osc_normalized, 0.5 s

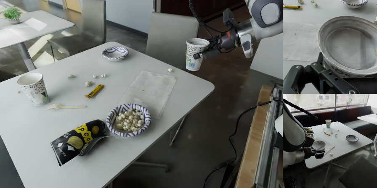R 409 -179 127, 83 27 -49, 31 -95 0, 80. Camera 159 533 482, 48 -62 -62, -81 -59 -3

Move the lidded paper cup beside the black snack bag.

[0.168, 0.359, 0.041, 0.001, 0.000, 0.047, -0.84]
